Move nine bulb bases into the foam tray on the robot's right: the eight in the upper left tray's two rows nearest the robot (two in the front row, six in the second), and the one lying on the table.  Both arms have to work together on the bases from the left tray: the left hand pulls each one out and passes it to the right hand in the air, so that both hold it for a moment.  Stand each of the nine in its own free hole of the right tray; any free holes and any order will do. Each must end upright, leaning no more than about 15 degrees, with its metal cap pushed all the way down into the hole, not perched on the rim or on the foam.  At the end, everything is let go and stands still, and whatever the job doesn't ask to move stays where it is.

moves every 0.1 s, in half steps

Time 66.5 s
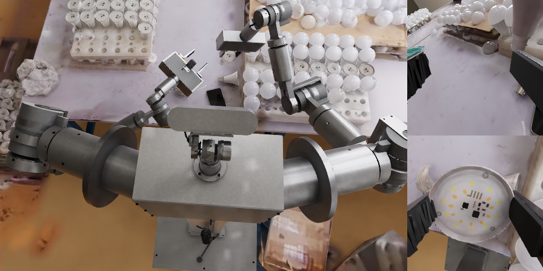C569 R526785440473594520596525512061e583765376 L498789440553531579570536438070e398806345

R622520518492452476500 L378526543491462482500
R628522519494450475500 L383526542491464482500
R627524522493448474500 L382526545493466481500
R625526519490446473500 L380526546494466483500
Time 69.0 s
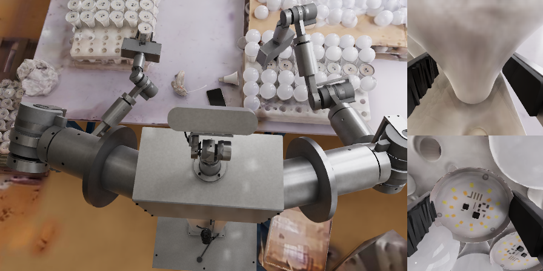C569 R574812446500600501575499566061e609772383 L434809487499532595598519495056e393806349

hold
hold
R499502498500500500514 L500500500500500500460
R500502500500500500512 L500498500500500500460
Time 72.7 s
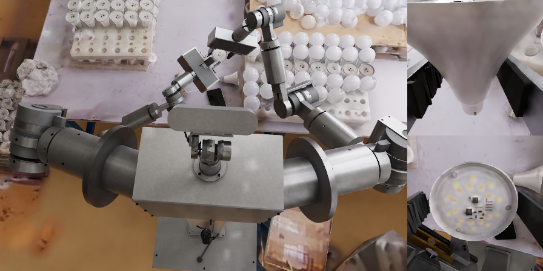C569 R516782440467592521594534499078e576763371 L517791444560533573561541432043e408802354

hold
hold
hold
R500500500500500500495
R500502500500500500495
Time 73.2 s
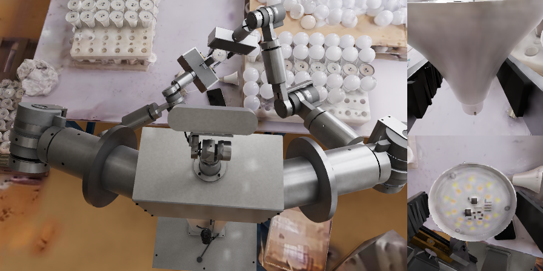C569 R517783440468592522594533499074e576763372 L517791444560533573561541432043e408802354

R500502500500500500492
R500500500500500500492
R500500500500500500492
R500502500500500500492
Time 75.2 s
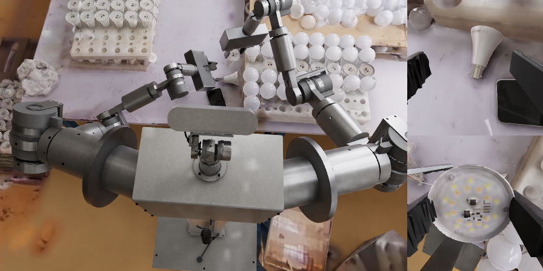C569 R534788443480598508592516536061e587759383 L519816438559572536530522407069e410792372

R581522520496448474500 L524562520473518521500
R577524518495446473500 L517540513482512513500
R575536515496464479500 L508520505493506507500
R574548513499480487500
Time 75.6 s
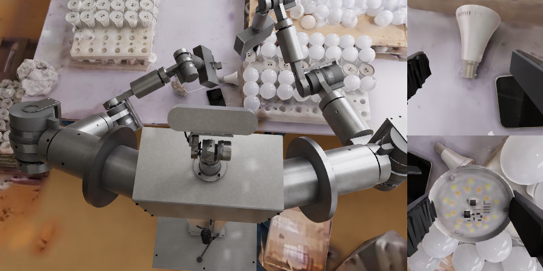C569 R548794446495600501578503562061e594755388 L522824441554581523521514403069e417784381

R553546505499490491500
R531538500e505526485
R514520500e495516489
R501504497
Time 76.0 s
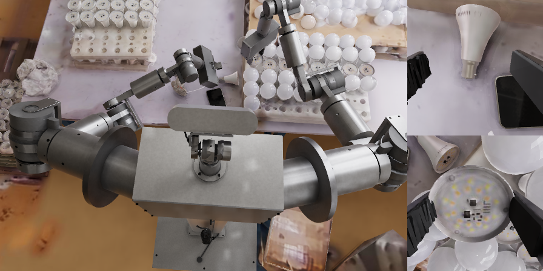C569 R556801447499600500575500566060e597761387 L522824441554581523521514403069e417784380

hold
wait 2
R500516500 L506514501500500500492
R503532501497500499500 L512528504500498500492
R503536501 L520538506
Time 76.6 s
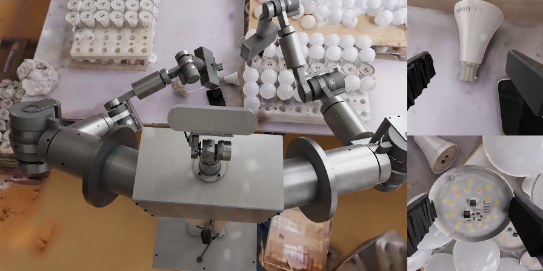C569 R556806447499600499575501566060e597762386 L524828441554581524522514403062e418784380

R500534500 L526548507
R501528497 L527548509
R502524499 L528544511
R500516500e490510487 L524536509
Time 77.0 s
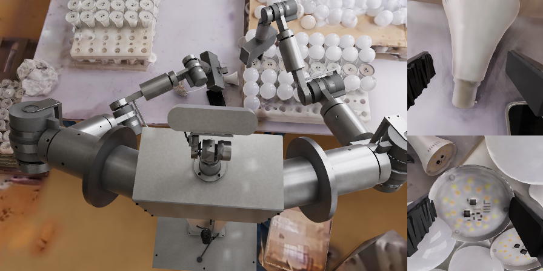C569 R557811447499600499576501566061e597764384 L530838444554581524522514403062e424782378

R500510500e488508489 L521528508
R498504497 L510514505
R500502500
hold
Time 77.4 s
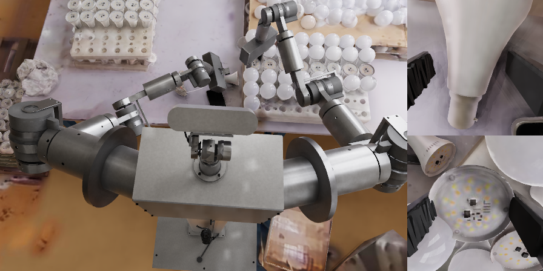C569 R556812447499600499576501566061e596765383 L532841444554581524522514403062e427780378

hold
hold
R500500500500500500514 L500500500500500500460
R500500500500500500512 L500500500500500500460
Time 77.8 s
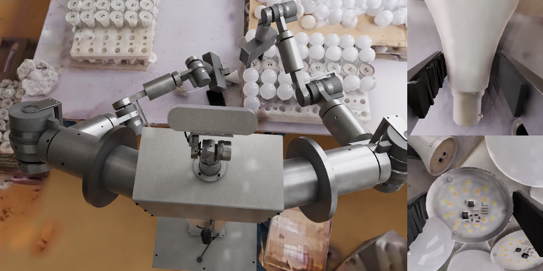C569 R556812447499600499576501566070e596765383 L532841444554581524522514403041e427780378

L500498500500500500460
R500498500 L500498500500500500460
R499478498 L492480498500500500460
R497456499 L481462496
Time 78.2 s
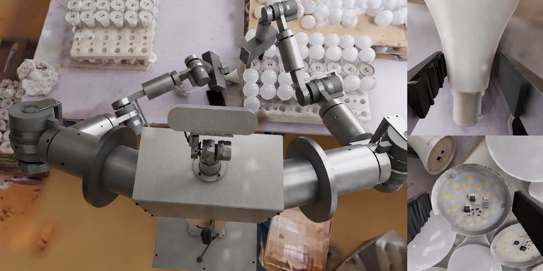C569 R556810447499600499576501566072e596764384 L531838444554581524521514403040e426781379

R484420493503502501500 L474440495501500494490
R474392485e463456509 L470424493505500490490
R467410478506530513500e465488489 L469410491518504461490e396560477
R459436472511556526500 L475398487528510431490e362584445
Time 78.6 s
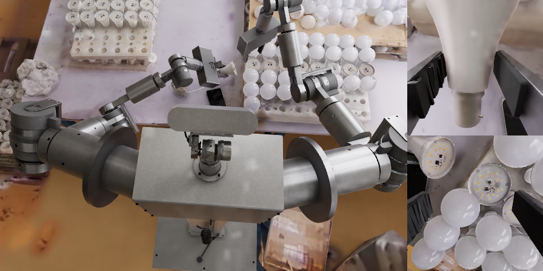C569 R552791444495600502582503557072e590759384 L526821443567569528522518404040e412788377

R454444460511558529500 L467404481530510427490
R447440453511558529500 L467396481532510426490
R440440457511560529500 L468394482531510429490
R437446464510560527500 L499396468528516443490
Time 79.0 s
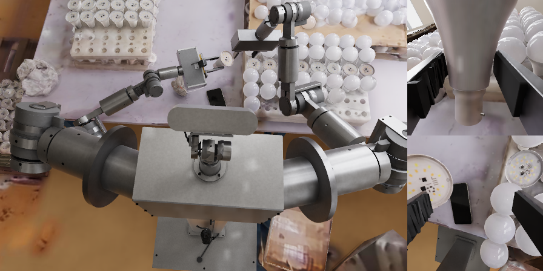C569 R539776434477595520597522508072e580765373 L522792437595506529527528408040e382796371

R463470478506532513500 L480454494516504464490
R443474488504508507500 L464476513512498474490e423386626
R407458490507510512500 L469472507513502475490
R418468492505506508500e477478498 L491484496509504488490
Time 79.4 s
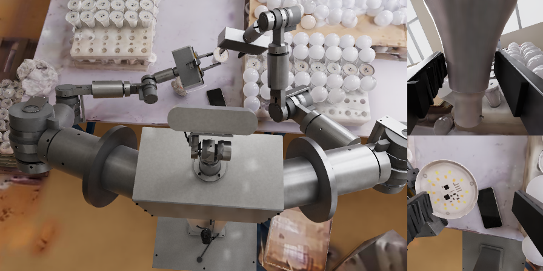C569 R525769431472592527595530497072e571762367 L517784437595482527531530410041e370779391

R442482498503500505500e497484511
R477492505
R496498500
hold
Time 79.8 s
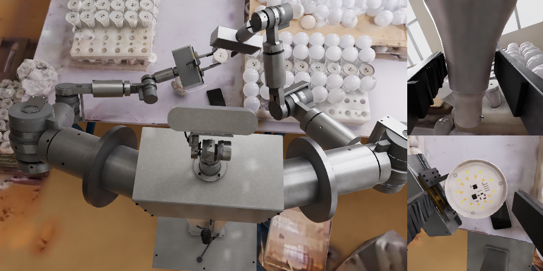C569 R519768432470591528595532498072e570761368 L517784437595482527531530410041e370778392

hold
R494516506499500498506
R491532512499500498506
R494536513
R493536511
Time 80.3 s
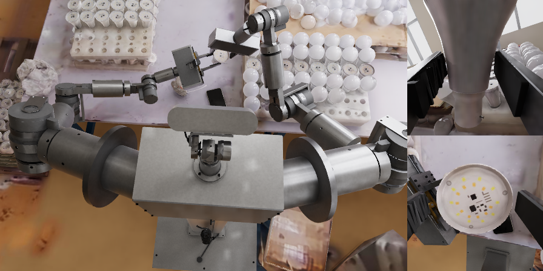C569 R518774434471591528595531498078e571763368 L517784437595482527531530410041e370778392

R496520505e515506509
R500506500e513500513
R502500503
hold
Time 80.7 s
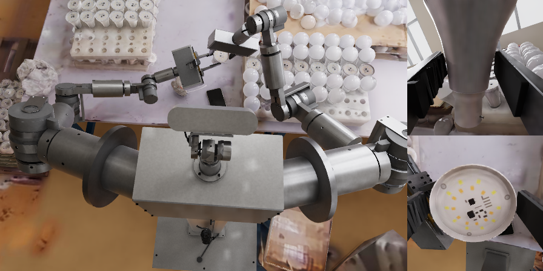C569 R518775435471592528595531498078e573764369 L517784437595482527531530410041e370778392

R500500500499502498495
R500502500499502498495
R500500500500500500492
R500500500500500500492
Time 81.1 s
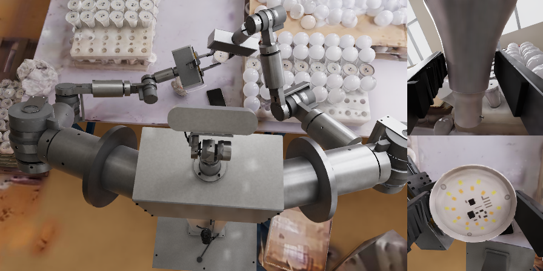C569 R518776435472592528595530497067e573763369 L517784437595482527531530410041e370778392

R500502500500500500492e514502510
R500502500500500500492e515504512
R501500502500500500492
R500500500500500500492
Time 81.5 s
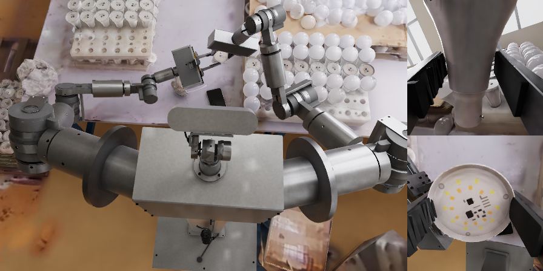C569 R518776435472592528595530497061e575763370 L517784437595482527531530410041e370778392

R500500500500500500495
R500500500500500500495
R500500500500500500506 L499500498500500500529
L497500499500500500529
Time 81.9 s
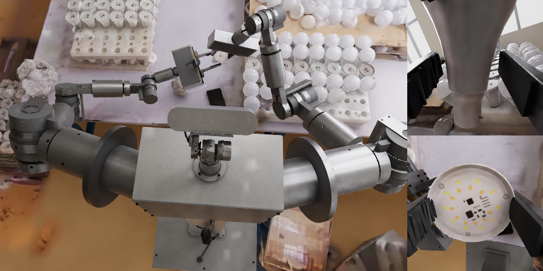C569 R518776435472592527595530497061e575764370 L517784437595482527531530410059e369778391

L481500496500500500521
L466500491
R519500500500498500500 L437502483
R540502501498496501500 L412502477
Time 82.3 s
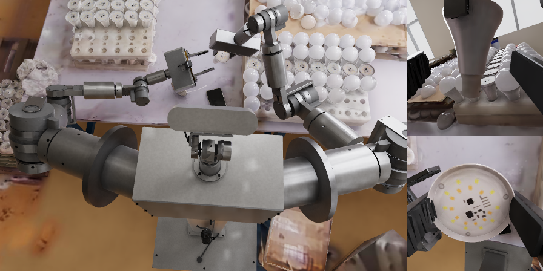C569 R520776434471592527595530498061e577765371 L507784433595482527531530410069e360778389

R578504504494494501500e556522526 L427502482
R606504504494490501500e572526533 L451504490e456502475
R622504507494490501500 L476502496e479506482
R630504501492490503500 L494502499
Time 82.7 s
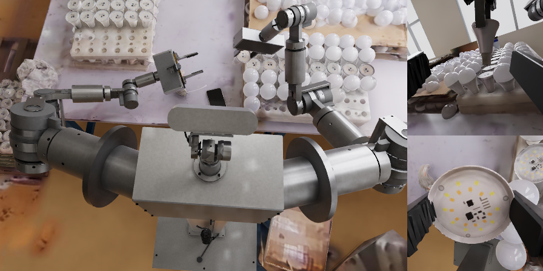C569 R544776434468593519595532504061e591769377 L498784431595482527531530410069e351777385

R631502498497488499500
R633502495500488496500
R633502490499488494500
R628502491499486494500
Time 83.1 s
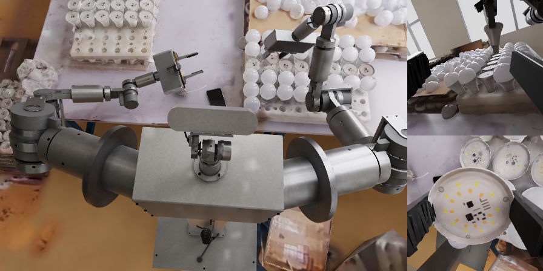C569 R572777432469594514595529515061e610773382 L498784431595482527531530410069e351777385

R631502491501486494500
R631500487501486494500
R631500487499488494500
R632500489499488494500
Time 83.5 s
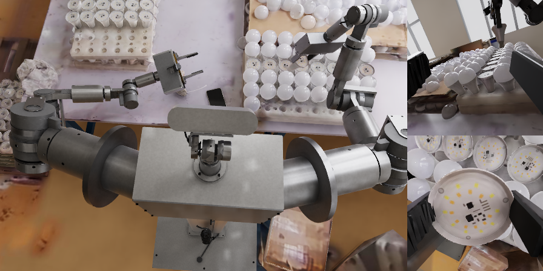C569 R597777429471595511594525524061e628774384 L498784431595482527531530410069e351777385

R629500488501486494500
R633500486501488494500e621494490
R632502481499486494500e625492481
R633506479500486493500
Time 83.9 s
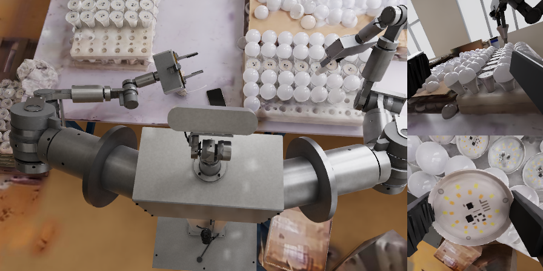C569 R625777426474596508591522536061e652773382 L498784431595482527531530410069e351777385

R624514465499484491500
R622520450497482488500
R607530433499480484500e614504429
R600538419500478481500e617506411
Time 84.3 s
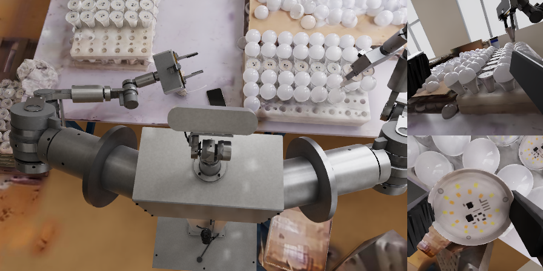C569 R653782413483598504585512551061e678774367 L498784431595482527531530410069e351777385

R594544413497476480500
R590548411497476480500
R583560425498482482500
R582568439498488485500e595478373
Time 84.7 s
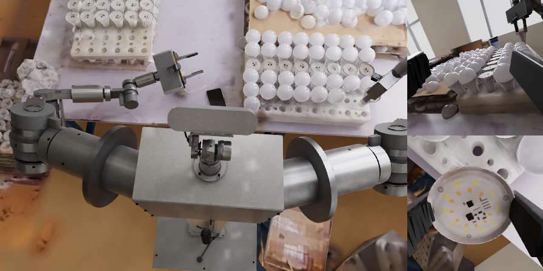C569 R671794397496600502576502564061e696775346 L498784431595482527531530410069e351777385

R558556464496494490500e572472408
R539542483497500492500
R516522495
R503504498
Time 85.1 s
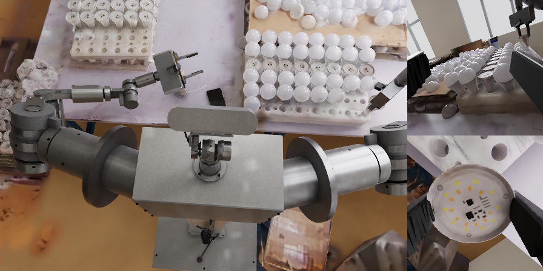C569 R678801393500600501576499565061e705771334 L498784431595482527531530410069e351777385

hold
hold
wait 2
R501518497499500498500
R501536497500500496500
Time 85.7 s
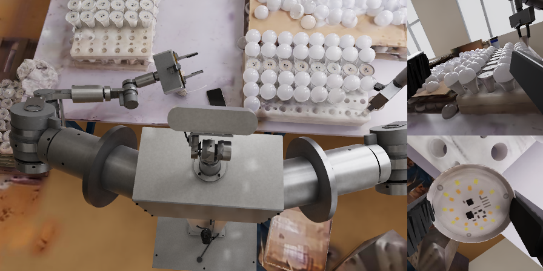C569 R678803393500600501576499565061e705772333 L498784431595482527531530410069e351777385

R501538497
R501534497
R499528498
R499524498
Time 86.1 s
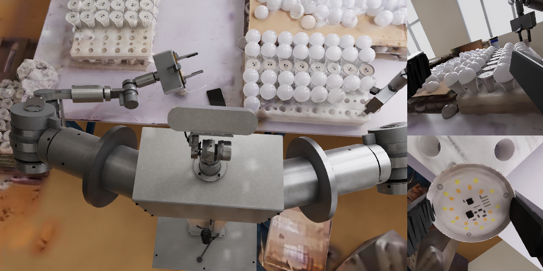C569 R678811393502600501576498565061e705773329 L498784431595482527531530410069e351777385

R499516498
R501508497
R500504500
hold
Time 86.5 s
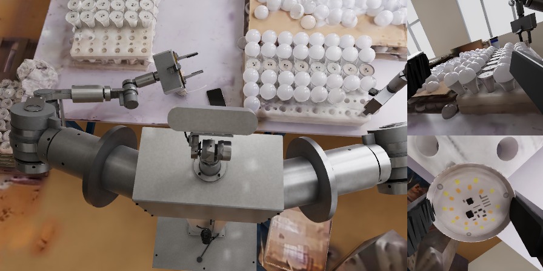C569 R678812393502600501576498565061e705774328 L498784431595482527531530410069e351777385

hold
hold
R500500500500500500514
R500500500500500500512
hold
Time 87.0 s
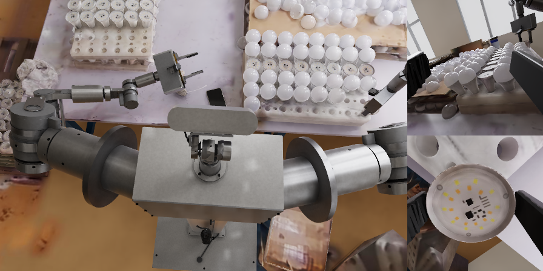C569 R678812393502600501576498565073e705774328 L498784431595482527531530410069e351777385

R500498500
R500478500
R500460500
R501436502
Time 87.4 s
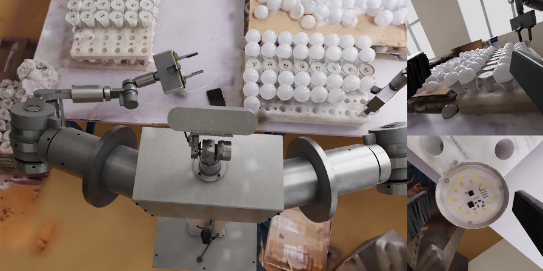C569 R678806393502600500576498566073e705773332 L498784431595482527531530410069e351777385

R501418502
R500428504
R500446507
R499474503e506486513
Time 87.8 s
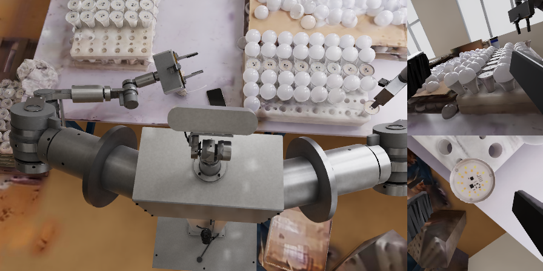C569 R678793393502600501576498566073e704770340 L498784431595482527531530410069e351777385

R499494503e509490499
hold
hold
hold
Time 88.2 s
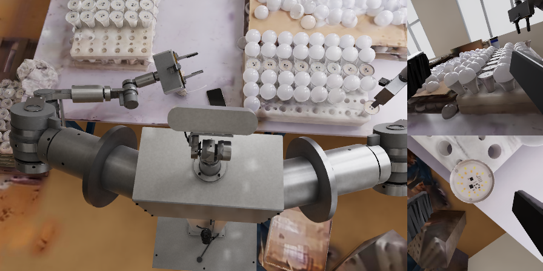C569 R678792393502600501576498565073e705769340 L498784431595482527531530410069e351777385

hold
hold
hold
hold
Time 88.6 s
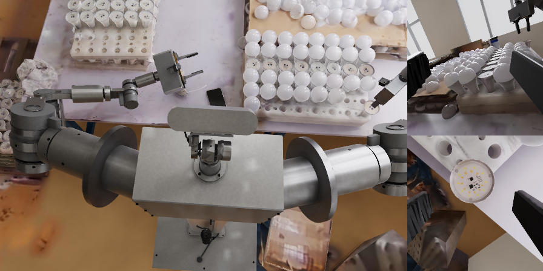C569 R678792393502600501576498565073e705769340 L498784431595482527531530410069e351777385

hold
hold
hold
hold
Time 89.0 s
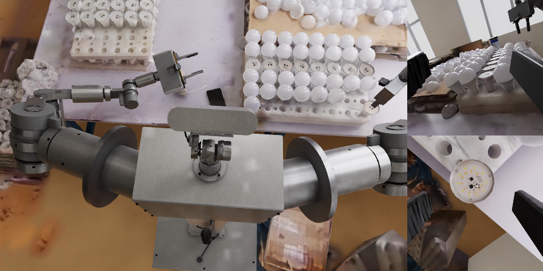C569 R678792393502600501576498565073e705769340 L498784431595482527531530410069e351777385

hold
hold
hold
hold
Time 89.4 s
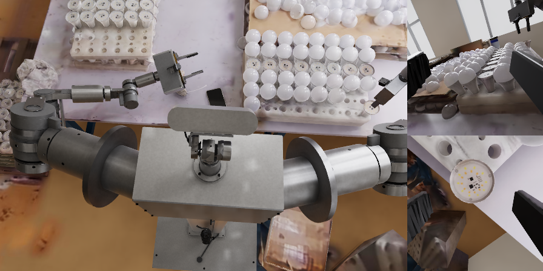C569 R678792393502600501576498565073e705769340 L498784431595482527531530410069e351777385

done
